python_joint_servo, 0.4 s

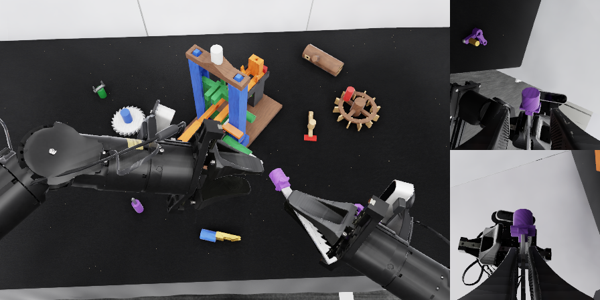R joints 60 38 -18 27 -19 79, 155 -90 262, 60 80 3, -20 19 -96, 7. L joints -41 74 -65 -58 48 -32, 191 -25 278, 7 -89 -44, 30 -41 86, 33. Camera 2 -3 704, 47 0 -88, -4 -100 -2
right.servo_j([1.055, 0.657, -0.309, 0.466, -0.336, 1.373])
right.gripper.move(0.007)
left.servo_j([-0.714, 1.299, -1.134, -1.007, 0.832, -0.567])
left.gripper.move(0.033)

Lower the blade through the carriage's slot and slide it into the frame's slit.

right.servo_j([1.055, 0.657, -0.308, 0.459, -0.337, 1.376])
right.gripper.move(0.000)
left.servo_j([-0.730, 1.320, -1.144, -1.013, 0.822, -0.564])
left.gripper.move(0.032)
